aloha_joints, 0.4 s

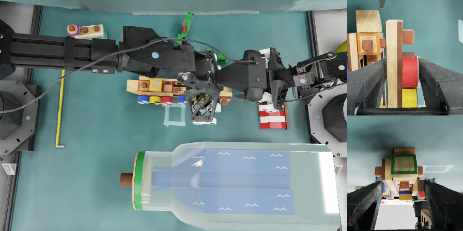R joints -27 -13 69 -63 -19 -137, 79 -175 71, 2 71 -70, -100 3 -1, 43. L joints 4 28 -12 -3 52 8, 32 -91 122, -2 -37 -93, -100 4 0, 29. Camera -126 4 667, 21 -1 -98, 1 -100 1
[0.073, 0.482, -0.213, -0.046, 0.912, 0.136, 0.44, -0.463, -0.221, 1.196, -1.102, -0.327, -2.396, 0.66]

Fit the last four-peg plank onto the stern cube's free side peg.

[0.040, 0.597, -0.173, -0.021, 0.868, 0.080, 0.00, -0.465, -0.221, 1.202, -1.089, -0.327, -2.406, 0.67]
